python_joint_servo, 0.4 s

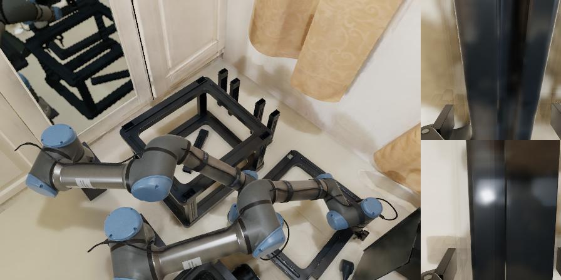R joints -114 -177 -29 -62 92 -29, 755 -702 11, 5 1 -100, 7 -100 -1, 87. L joints -140 -165 -52 -69 102 34, 421 -399 15, -2 34 -94, -100 -7 0, 88. Camera -25 -670 1494, 36 41 -84, 76 -65 0
right.servo_j([-1.997, -3.089, -0.505, -1.080, 1.604, -0.507])
right.gripper.move(0.087)
left.servo_j([-2.439, -2.885, -0.910, -1.202, 1.778, 0.587])
left.gripper.move(0.088)

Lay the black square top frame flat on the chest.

right.gripper.move(0.084)
left.servo_j([-2.437, -2.885, -0.906, -1.204, 1.778, 0.588])
left.gripper.move(0.083)
